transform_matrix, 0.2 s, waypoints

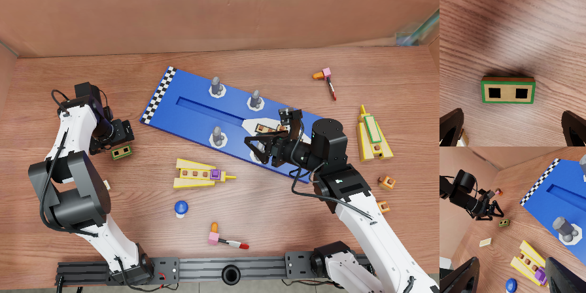R 297 -63 256, 50 79 -37, 43 -59 -68, 57. L 372 345 69, 4 -1 -100, 35 -94 2, 87. Camera 32 32 909, 36 -1 -93, -4 -100 0
right matrix: 0.751 0.435 0.497 0.297 -0.177 -0.593 0.786 -0.063 0.636 -0.678 -0.368 0.256; gripper: 0.057
left matrix: 0.937 0.348 0.035 0.372 0.348 -0.937 -0.005 0.345 0.031 0.017 -0.999 0.069; gripper: 0.087

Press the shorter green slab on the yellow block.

right matrix: 0.750 0.436 0.498 0.297 -0.178 -0.593 0.786 -0.063 0.637 -0.677 -0.367 0.256
left matrix: 0.945 0.328 -0.007 0.366 0.328 -0.945 -0.007 0.348 -0.009 0.004 -1.000 0.055; gripper: 0.088
